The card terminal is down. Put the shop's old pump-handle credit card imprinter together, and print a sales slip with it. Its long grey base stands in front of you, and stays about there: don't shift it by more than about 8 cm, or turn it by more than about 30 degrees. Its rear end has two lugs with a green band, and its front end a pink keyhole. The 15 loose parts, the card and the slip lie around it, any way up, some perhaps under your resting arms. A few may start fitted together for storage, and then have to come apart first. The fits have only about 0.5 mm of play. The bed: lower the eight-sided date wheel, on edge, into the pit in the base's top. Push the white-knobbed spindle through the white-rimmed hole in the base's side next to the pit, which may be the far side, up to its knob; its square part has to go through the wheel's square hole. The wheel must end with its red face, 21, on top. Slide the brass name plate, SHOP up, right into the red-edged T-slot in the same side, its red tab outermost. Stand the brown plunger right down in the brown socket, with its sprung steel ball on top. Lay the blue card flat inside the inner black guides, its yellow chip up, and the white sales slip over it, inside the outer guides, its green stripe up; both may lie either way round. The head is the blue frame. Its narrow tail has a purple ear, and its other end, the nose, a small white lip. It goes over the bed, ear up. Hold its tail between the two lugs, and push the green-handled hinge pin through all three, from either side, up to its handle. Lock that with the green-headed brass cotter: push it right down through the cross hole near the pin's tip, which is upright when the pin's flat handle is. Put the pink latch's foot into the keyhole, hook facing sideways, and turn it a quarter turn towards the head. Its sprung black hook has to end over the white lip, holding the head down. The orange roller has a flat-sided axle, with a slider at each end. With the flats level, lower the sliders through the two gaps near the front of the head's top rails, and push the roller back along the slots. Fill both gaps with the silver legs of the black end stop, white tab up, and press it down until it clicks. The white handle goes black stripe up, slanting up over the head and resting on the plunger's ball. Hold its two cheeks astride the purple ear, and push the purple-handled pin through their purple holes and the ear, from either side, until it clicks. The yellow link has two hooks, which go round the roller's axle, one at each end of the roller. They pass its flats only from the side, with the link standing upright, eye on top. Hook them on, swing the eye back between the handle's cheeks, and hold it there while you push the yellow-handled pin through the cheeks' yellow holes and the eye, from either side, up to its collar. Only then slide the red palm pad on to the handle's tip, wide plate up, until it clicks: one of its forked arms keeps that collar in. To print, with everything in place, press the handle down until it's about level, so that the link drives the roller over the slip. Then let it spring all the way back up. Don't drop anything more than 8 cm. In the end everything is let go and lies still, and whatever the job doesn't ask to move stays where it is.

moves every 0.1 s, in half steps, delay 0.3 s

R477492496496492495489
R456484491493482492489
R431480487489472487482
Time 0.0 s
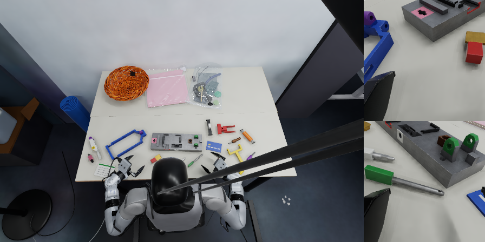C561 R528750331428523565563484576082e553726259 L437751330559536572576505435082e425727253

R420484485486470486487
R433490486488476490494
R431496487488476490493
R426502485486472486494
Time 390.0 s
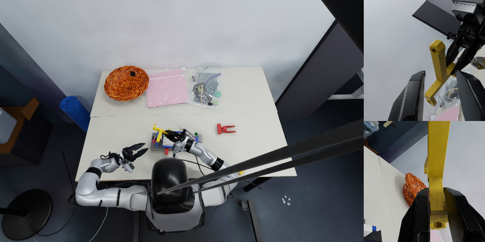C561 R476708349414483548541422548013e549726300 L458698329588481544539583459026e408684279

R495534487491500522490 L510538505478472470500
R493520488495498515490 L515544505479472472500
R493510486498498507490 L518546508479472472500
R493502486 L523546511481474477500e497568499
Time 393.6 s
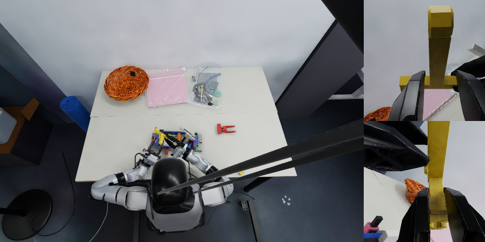C561 R475715348420470553558437552013e545733294 L472710343552466578582547466026e411709287

L506490515
L502492512
L501492508
L498494505504498499473
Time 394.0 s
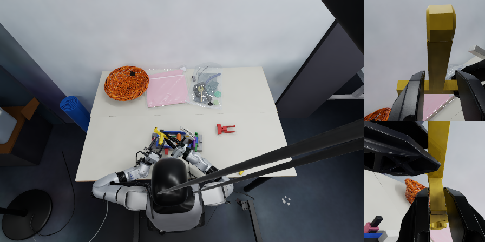C561 R475715348420470553558437552013e545733294 L473709345552466578581547465026e411710288

L498494505504498499473
L503494501502500499487
L503494501502500499487
L503494501502500499487
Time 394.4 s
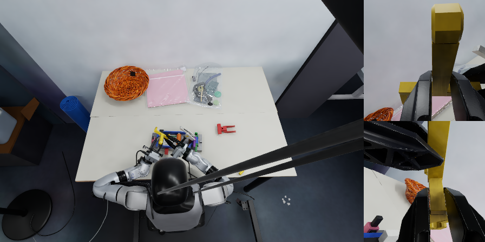C561 R475716348420471553558437552013e545733294 L473709346551466579582546467014e412710289

L502496499
L500496500
hold
hold
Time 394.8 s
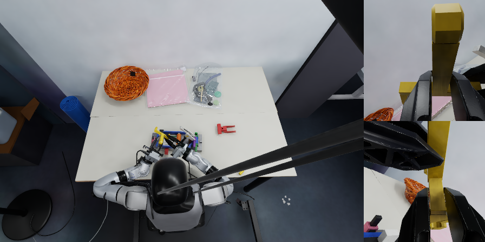C561 R475716348421470553558437552013e545733294 L473709346551466579582547467014e412711289

R499500498500498500514
R499500498500498500514
R500502500500500500510
R501502504
R503502503
R501502504
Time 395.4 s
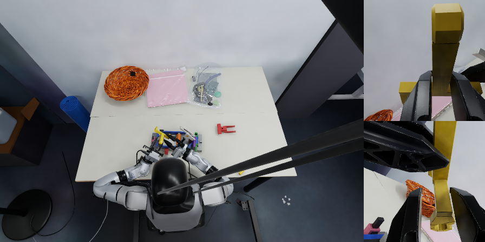C561 R475715347420470552557437552025e545733294 L473708346552465578582546467014e412711289

hold
hold
hold
hold
